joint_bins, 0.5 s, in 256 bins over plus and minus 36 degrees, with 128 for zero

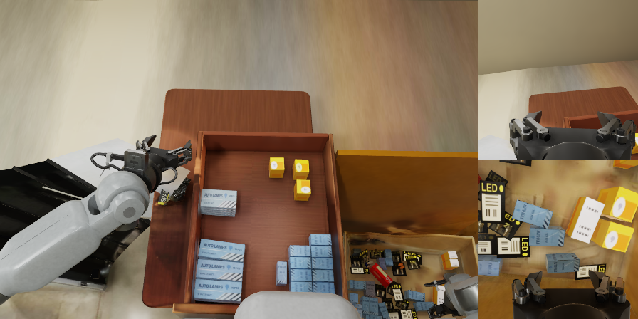R joints -4 30 -117 48 102 -21 -16, 203 -700 -283, -15 -18 -97, 15 -98 16, 76. L joints 101 23 -90 -124 -140 30 -52, 530 210 391, 81 -14 -57, -15 -99 2, 89. Camera 44 30 1249, 45 1 -89, 3 -100 0

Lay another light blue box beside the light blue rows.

116 135 131 114 133 131 122 218 128 128 128 128 128 128 128 255
